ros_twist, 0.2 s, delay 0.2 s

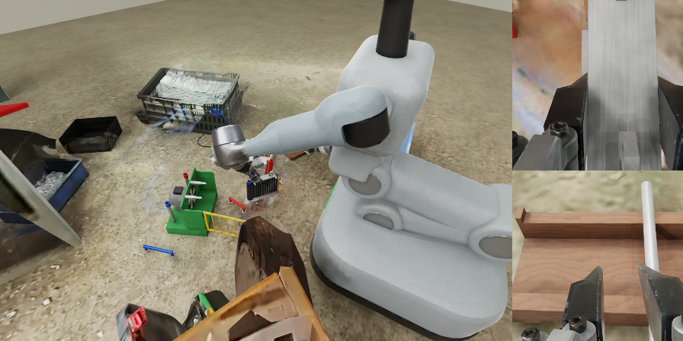R 301 -409 63, 74 -33 -58, -40 -91 0, 20. L 372 -29 108, -37 -44 -82, -77 64 0, 29. Camera -36 773 1090, 34 -62 -71, -88 -48 0

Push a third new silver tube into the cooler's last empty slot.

right_twist: {linear: {x: -0.002, y: -0.012, z: -0.017}, angular: {x: -0.03, y: -0.01, z: -0.07}}
right_gripper: {position: 0.020}
left_twist: {linear: {x: 0.000, y: 0.000, z: 0.000}, angular: {x: 0.00, y: 0.00, z: 0.00}}
left_gripper: {position: 0.000}
